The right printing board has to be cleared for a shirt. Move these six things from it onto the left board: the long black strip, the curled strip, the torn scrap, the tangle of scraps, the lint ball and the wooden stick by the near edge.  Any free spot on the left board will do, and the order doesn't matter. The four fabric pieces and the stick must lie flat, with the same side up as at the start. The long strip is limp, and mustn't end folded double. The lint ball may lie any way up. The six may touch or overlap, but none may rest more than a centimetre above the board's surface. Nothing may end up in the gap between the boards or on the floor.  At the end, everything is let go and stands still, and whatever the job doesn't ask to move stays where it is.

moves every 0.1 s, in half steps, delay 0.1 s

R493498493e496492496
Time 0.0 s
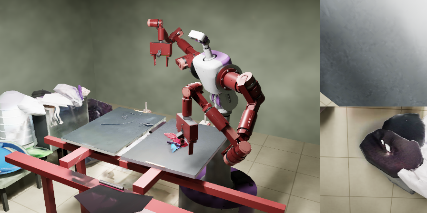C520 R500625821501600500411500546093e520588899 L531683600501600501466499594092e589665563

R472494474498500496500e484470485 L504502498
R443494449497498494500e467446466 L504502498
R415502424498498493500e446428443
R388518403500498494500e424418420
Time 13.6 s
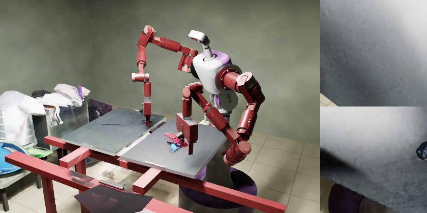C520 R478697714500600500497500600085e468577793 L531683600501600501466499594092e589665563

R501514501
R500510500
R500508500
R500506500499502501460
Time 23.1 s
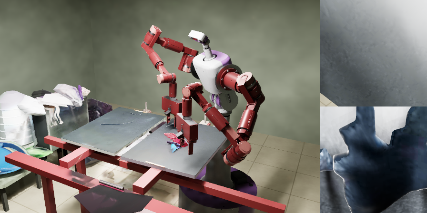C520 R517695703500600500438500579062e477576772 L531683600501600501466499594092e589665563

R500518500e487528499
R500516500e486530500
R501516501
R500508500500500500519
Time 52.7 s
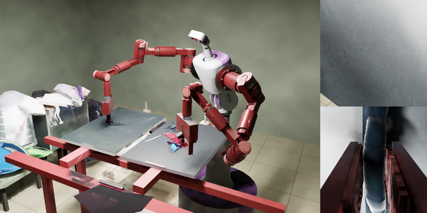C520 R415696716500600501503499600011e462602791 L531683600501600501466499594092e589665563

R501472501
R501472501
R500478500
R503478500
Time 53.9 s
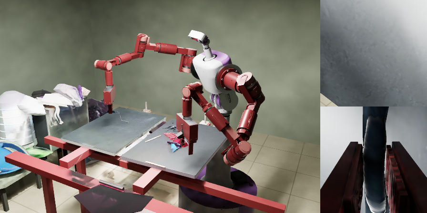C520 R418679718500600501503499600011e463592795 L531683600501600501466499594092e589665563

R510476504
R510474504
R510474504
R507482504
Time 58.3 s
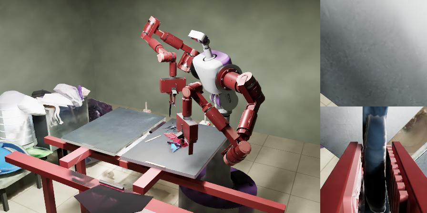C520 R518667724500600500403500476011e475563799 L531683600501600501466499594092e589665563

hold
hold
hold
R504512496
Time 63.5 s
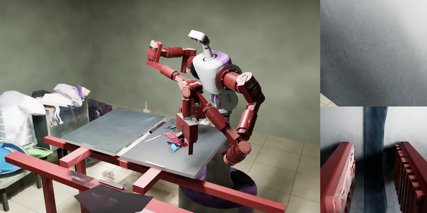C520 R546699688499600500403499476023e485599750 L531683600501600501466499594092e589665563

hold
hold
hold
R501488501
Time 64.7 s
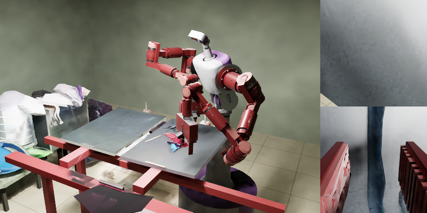C520 R547692688500600500403500476025e483600752 L531683600501600501466499594092e589665563

R483500506e493496507
R443496520503504503500e475480532
R392486538506508506500e461458562
R352474561507514507500e447438593
R328460582506518508500e445424622
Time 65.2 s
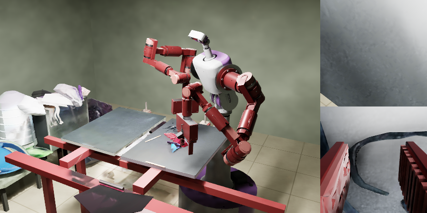C520 R530690694497600503402498480025e478593762 L531683600501600501466499594092e589665563

R324446601504520507500e452416647
R336434615503524503500e466414664
R357426618499524499500e485420673
R384426616494522497500e503430671
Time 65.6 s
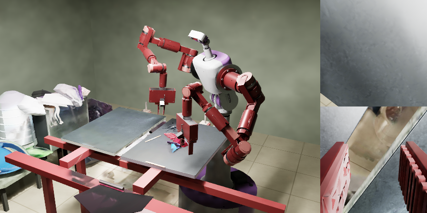C520 R492676720495600507400495496025e470575797 L531683600501600501466499594092e589665563

R412430607493522496500e516444658
R439440591491518495500e523462635
R462456566490512496500e523476604
R478474537494508497500e516488562
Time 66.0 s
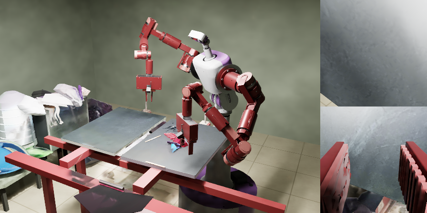C520 R479665738499600502400499508025e472566822 L531683600501600501466499594092e589665563

R492490514e506496522
hold
hold
hold
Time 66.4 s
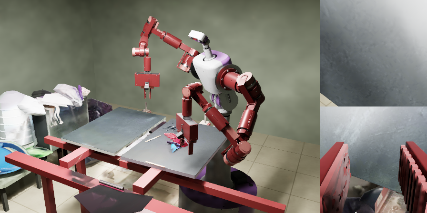C520 R477663741500600500401500511025e473565829 L531683600501600501466499594092e589665563

hold
hold
hold
hold
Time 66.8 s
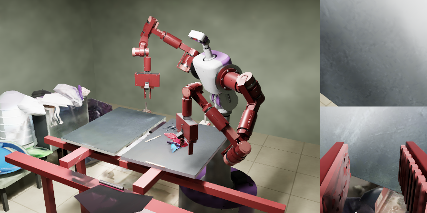C520 R477663741500600500401500511025e473565829 L531683600501600501466499594092e589665563

hold
hold
hold
hold
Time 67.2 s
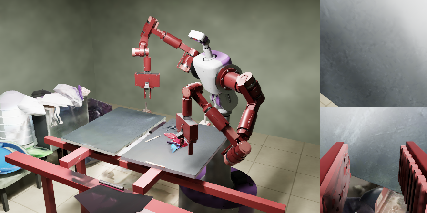C520 R477663741500600500401500511025e473565829 L531683600501600501466499594092e589665563

hold
hold
hold
hold
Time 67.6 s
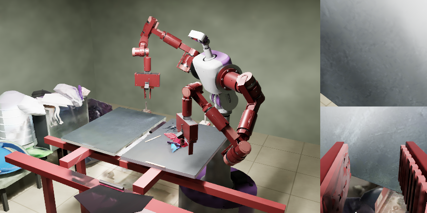C520 R477663741500600500401500511025e473565829 L531683600501600501466499594092e589665563

done
